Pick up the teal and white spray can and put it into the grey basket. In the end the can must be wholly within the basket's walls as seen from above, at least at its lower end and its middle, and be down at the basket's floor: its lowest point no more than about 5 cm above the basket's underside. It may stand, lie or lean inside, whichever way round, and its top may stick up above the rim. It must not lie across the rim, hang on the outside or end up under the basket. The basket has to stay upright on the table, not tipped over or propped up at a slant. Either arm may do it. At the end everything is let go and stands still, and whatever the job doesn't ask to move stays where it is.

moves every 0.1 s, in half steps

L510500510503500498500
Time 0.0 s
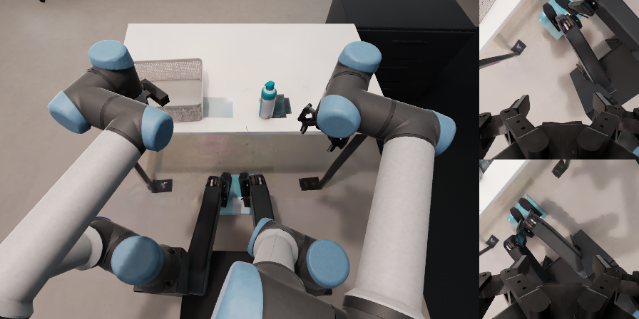C560 R559660352497600499574501433085 L435664354498600495576498435085

L522502521505502493500
L549504546511504489500
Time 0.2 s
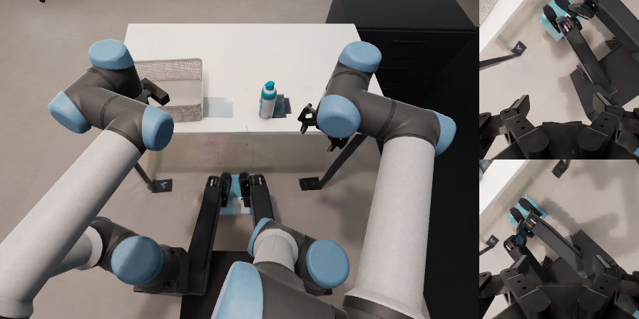C560 R559660352497600499574501433085 L436663355499600497576499435085

L572506565516506482500
L603508592523508474500
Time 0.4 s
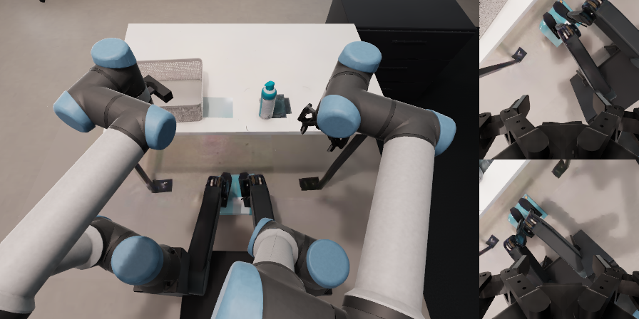C560 R559660352497600499574501433085 L440663359502600500575498434085

L625510613528510468500
L640512626531512465500
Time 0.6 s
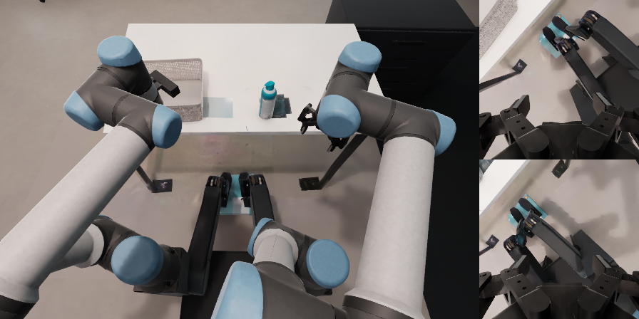C560 R559660352497600499574501433085 L445664363507600504574498433085

L649512634534512463500
L655514638534512463500
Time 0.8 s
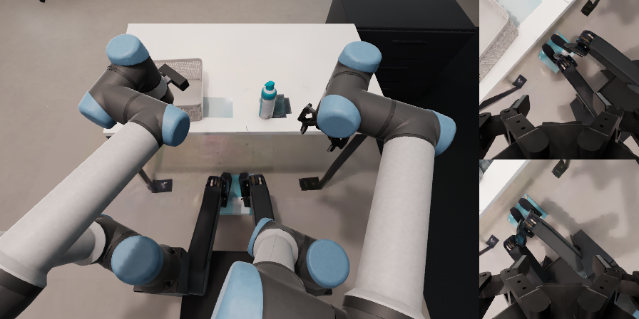C560 R559660352497600499574501433085 L456664373517598513572497430085

L656516639536512461500
L657518641535512460500
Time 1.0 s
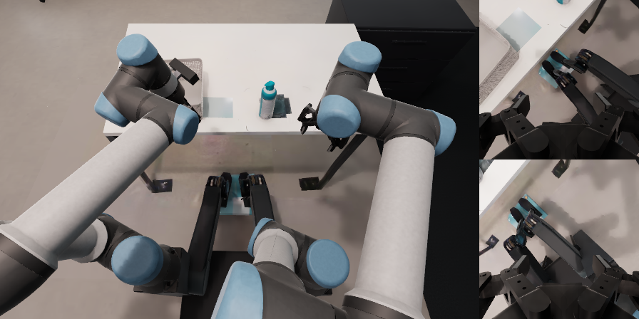C560 R559660352497600499574501433085 L465665382525595520570497428085

L657520641535512460500
L657522641535514460500
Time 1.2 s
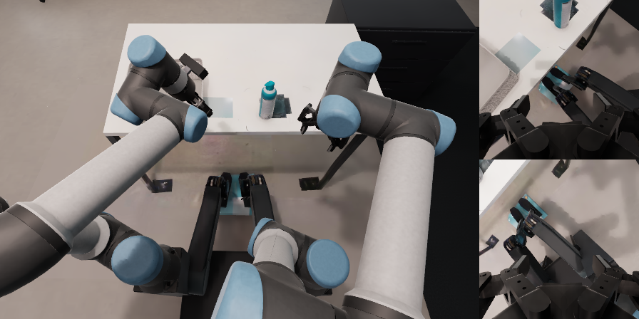C560 R559660352497600499574501433085 L472665389531592525568496427085

L658526638535514460500
L658528638536514461500
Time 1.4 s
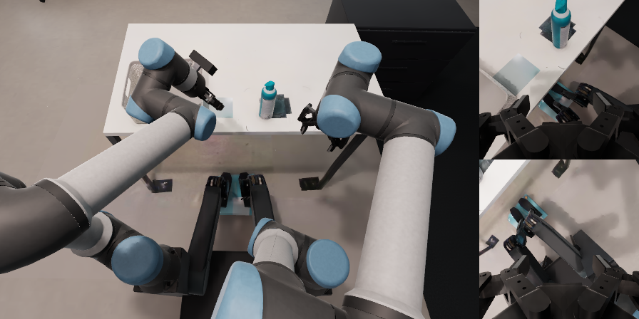C560 R559660352497600499574501433085 L484667400542585532565496424085

L658532638537512460500
L655540635537512460500
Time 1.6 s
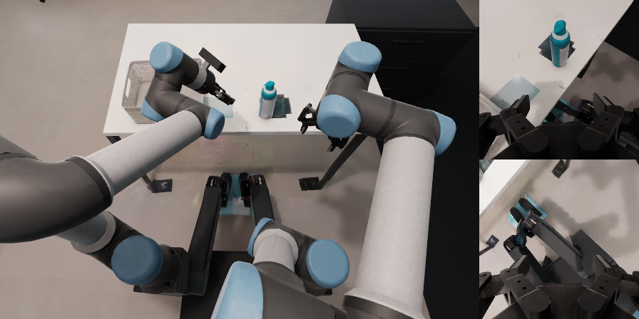C560 R559660352497600499574501433085 L493668408549579537563497422085

L654546633536512461500
L637552616533512464500
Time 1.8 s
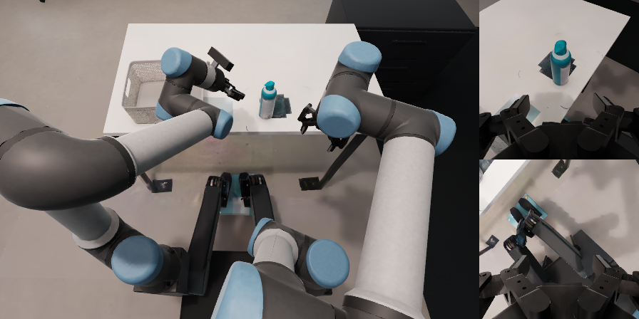C560 R559660352497600499574501433085 L502671417556571542561498421085

L622558600528510468500
L594554574521508475500
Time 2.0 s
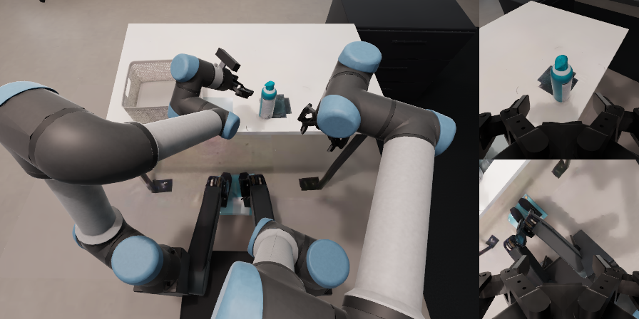C560 R559660352497600499574501433085 L510674423562564545559499419085

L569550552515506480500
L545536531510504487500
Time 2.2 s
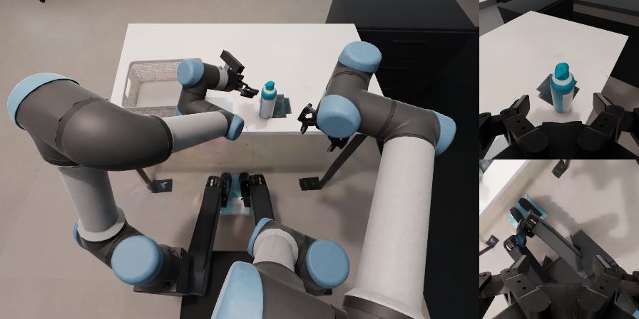C560 R559660352497600499574501433085 L515677427565560546558500418085

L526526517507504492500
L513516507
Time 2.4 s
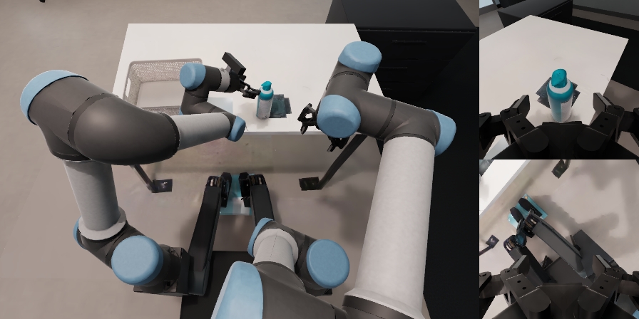C560 R559660352497600499574501433085 L516678428567558547557500418085

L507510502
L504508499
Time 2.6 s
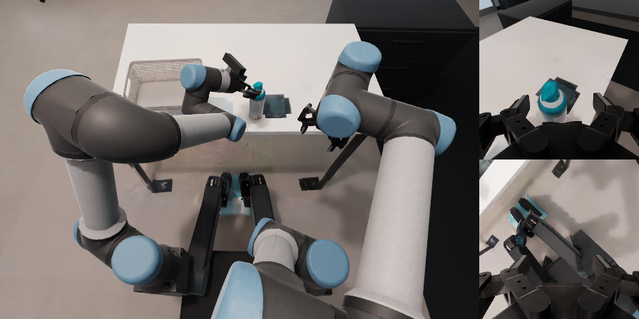C560 R559660352497600499574501433085 L517678429567557547557500418085

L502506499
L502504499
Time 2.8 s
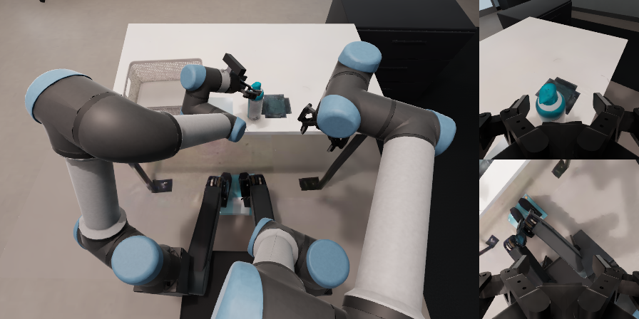C560 R559660352497600499574501433085 L517679429568557547557500418085

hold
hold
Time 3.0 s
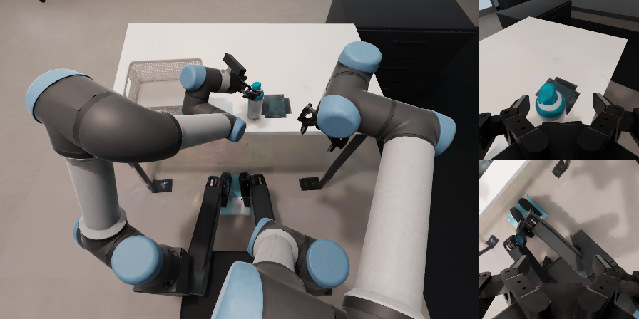C560 R559660352497600499574501433085 L517679429568557547557500418085

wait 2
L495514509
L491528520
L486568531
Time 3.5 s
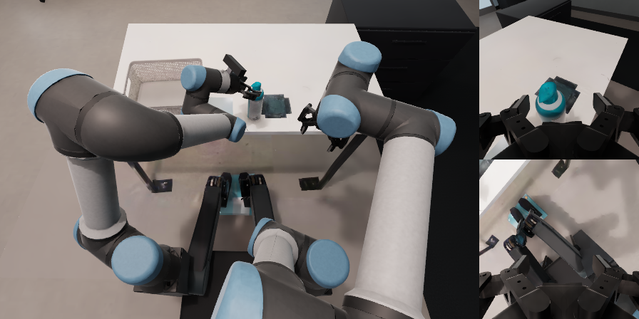C560 R559660352497600499574501433085 L517681429568557546556500417085

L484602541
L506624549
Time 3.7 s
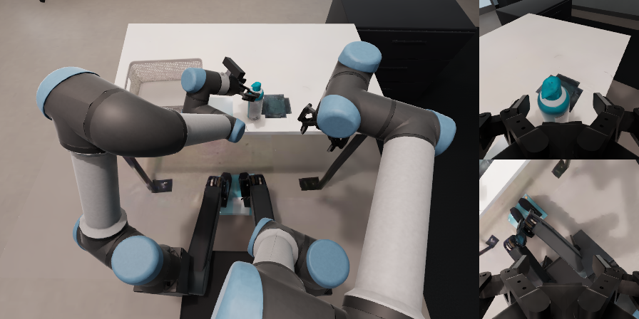C560 R559660352497600499574501433085 L516686431568557546556500417085

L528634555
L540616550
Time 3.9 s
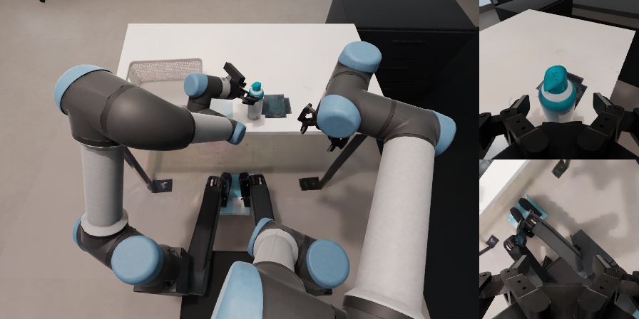C560 R559660352497600499574501433085 L517694435568557546556500417085

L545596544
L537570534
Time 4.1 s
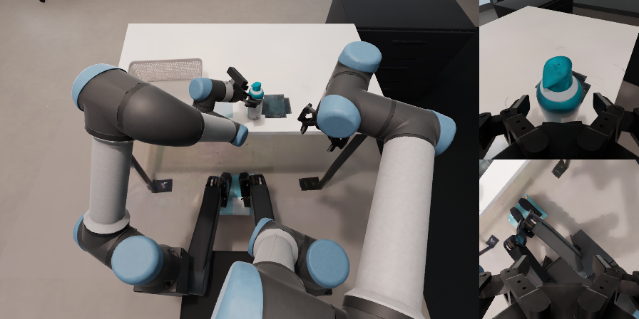C560 R559660352497600499574501433085 L520701437568557546556500417085

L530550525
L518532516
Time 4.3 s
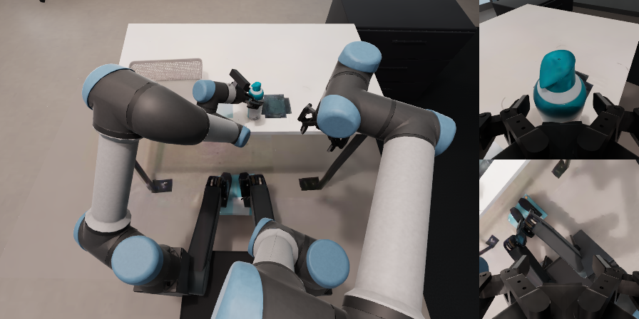C560 R559660352497600499574501433085 L522704439568557546556500417085

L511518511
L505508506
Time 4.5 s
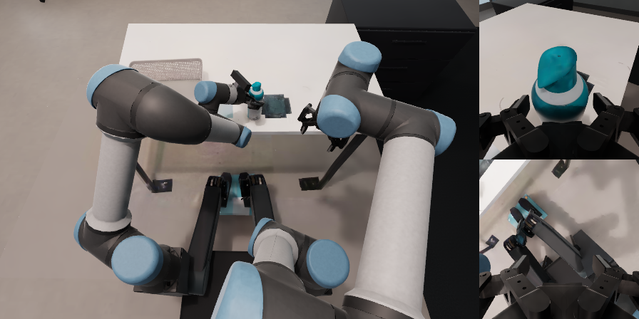C560 R559660352497600499574501433085 L523706439568557546556500417085

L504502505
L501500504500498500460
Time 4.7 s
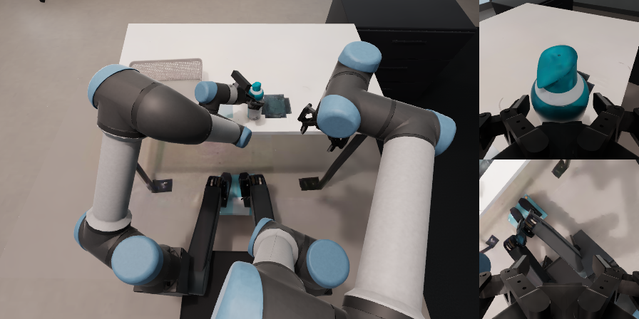C560 R559660352497600499574501433085 L523706439568557546556500417085

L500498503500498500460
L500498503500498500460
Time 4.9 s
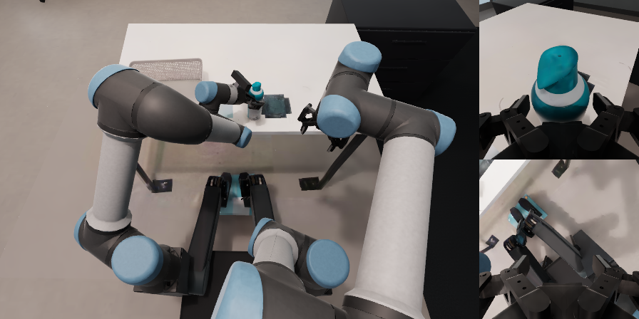C560 R559660352497600499574501433085 L523706440568557546557500418078

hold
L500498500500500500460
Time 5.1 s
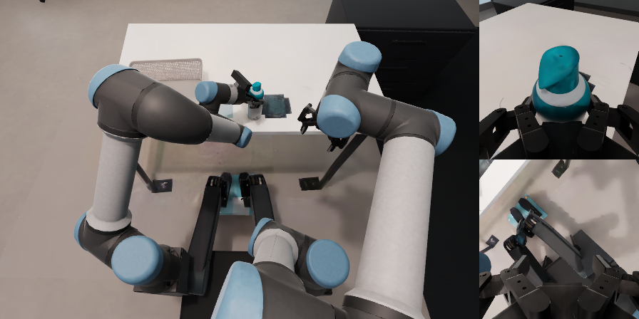C560 R559660352497600499574501433085 L523706440567557547557500418061

L500498500500500500460
L500498500500500500460
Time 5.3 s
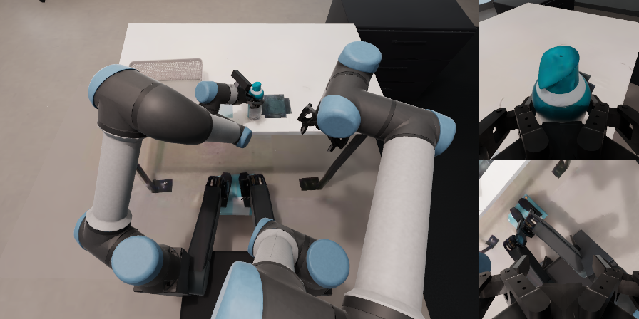C560 R559660352497600499574501433085 L523706440567557547557500418061

L497484500500500500460
L497468500
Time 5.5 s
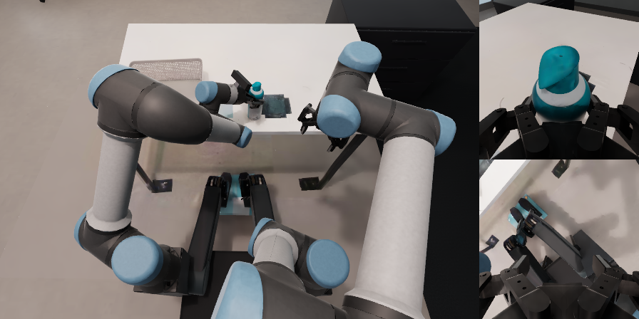C560 R559660352497600499574501433085 L523706440567557547557500418061

L482434504500498500490
L469404506500496500490
